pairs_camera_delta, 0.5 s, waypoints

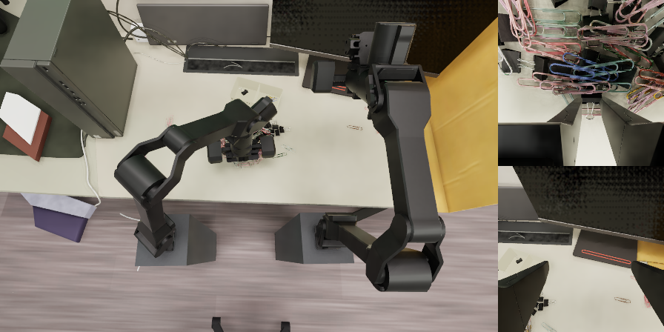R 222 -218 608, -1 -50 86, 100 -1 1, 86. L -24 -21 806, -3 35 94, 99 -10 7, 15. Camera 772, 1 -32 -95

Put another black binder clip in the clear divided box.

R: position x=+0 y=+0 z=-1 rotation rx=+0.1 ry=+0.0 rz=+0.1 | L: position x=+2 y=-1 z=-20 rotation rx=+0.0 ry=-0.4 rz=+0.0 grip=-15
